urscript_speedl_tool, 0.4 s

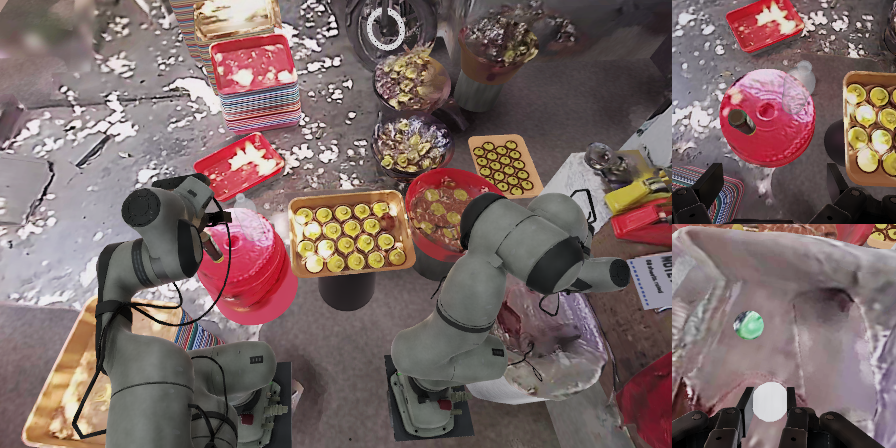R 638 1178 475, -10 94 34, 95 -2 32, 30. L -337 868 512, 1 89 45, 99 -8 14, 88. Camera 1715, 0 86 51, 100 0 0

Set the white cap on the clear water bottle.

speedl(in_tool([0.199, -0.066, -0.108, 0.07, 0.00, -0.22]), a=5) # right
rq_move(255) # right
speedl(in_tool([0.045, -0.005, 0.036, -0.09, -0.15, -0.51]), a=5) # left
rq_move(29) # left
